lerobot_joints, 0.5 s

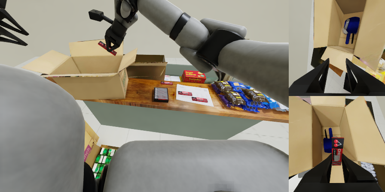R joints -76 -6 -37 -78 14 65 -57, 547 228 275, 17 61 -77, 99 -11 13, 26. L joints -65 95 -36 -76 29 -21 -79, 461 515 343, 54 -26 -80, -84 -18 -51, 46. Torso joints 695. Base. Camera 65 59 431, 69 0 -72, 0 -100 -1
{"right_j1.pos": -76.0, "right_j2.pos": -6.2, "right_j3.pos": -37.5, "right_j4.pos": -78.0, "right_j5.pos": 13.7, "right_j6.pos": 64.6, "right_j7.pos": -57.0, "right_grip.pos": 28, "left_j1.pos": -64.6, "left_j2.pos": 95.4, "left_j3.pos": -36.5, "left_j4.pos": -75.6, "left_j5.pos": 29.4, "left_j6.pos": -21.0, "left_j7.pos": -78.9, "left_grip.pos": 51, "t1.pos": 694.7, "forward.pos": 0.0, "left.pos": 0.0, "turn_left.pos": 0.0}

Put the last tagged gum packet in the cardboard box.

{"right_j1.pos": -68.5, "right_j2.pos": -10.0, "right_j3.pos": -39.3, "right_j4.pos": -78.4, "right_j5.pos": 13.1, "right_j6.pos": 62.2, "right_j7.pos": -50.4, "right_grip.pos": 0, "left_j1.pos": -64.6, "left_j2.pos": 95.4, "left_j3.pos": -36.5, "left_j4.pos": -75.6, "left_j5.pos": 29.4, "left_j6.pos": -21.0, "left_j7.pos": -78.9, "left_grip.pos": 52, "t1.pos": 694.7, "forward.pos": 0.0, "left.pos": 0.0, "turn_left.pos": 0.0}
